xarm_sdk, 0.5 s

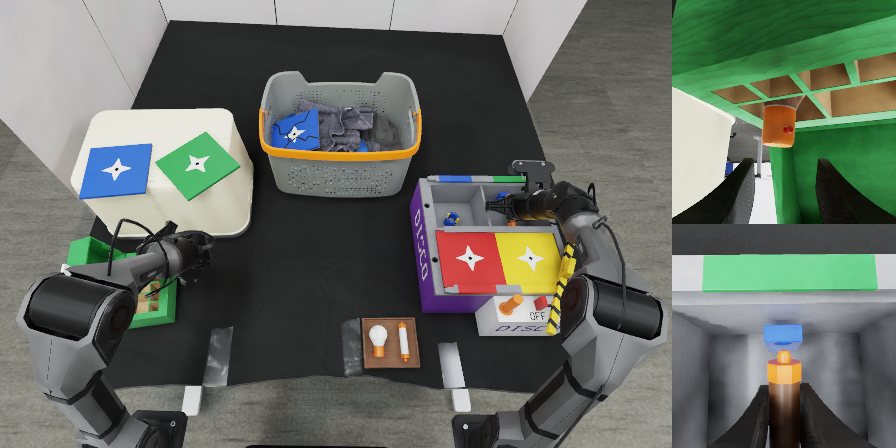R 477 -419 109, 51 0 -86, 0 -100 0, 15. L 340 398 93, 22 74 -63, -96 28 -1, 33. Camera -4 -7 857, 50 -2 -87, 1 -100 2
right.set_servo_cartesian([477.4, -419.5, 108.9, 179.9, -30.5, 0.2])
right.set_gripper_position(124)
left.set_servo_cartesian([339.8, 398.0, 93.1, -179.4, 50.8, -105.8])
left.set_gripper_position(281)

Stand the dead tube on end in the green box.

right.set_servo_cartesian([493.7, -417.2, 123.8, 179.9, -32.4, 0.5])
right.set_gripper_position(0)
left.set_servo_cartesian([315.9, 383.2, 115.9, -154.7, 36.1, -71.9])
left.set_gripper_position(282)
